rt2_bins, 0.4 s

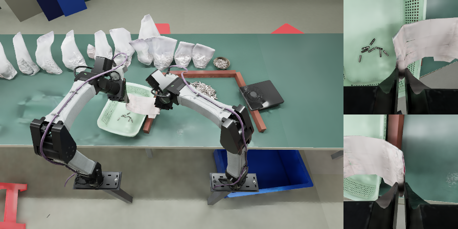R 303 23 160, 49 20 -85, -12 -95 -29, 8. L 329 183 170, 39 -38 -84, -25 -92 30, 8. Camera -189 -48 943, 50 2 -87, 2 -100 -2

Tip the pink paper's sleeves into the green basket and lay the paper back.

0 123 89 126 131 149 142 255 114 91 125 132 148 143 255
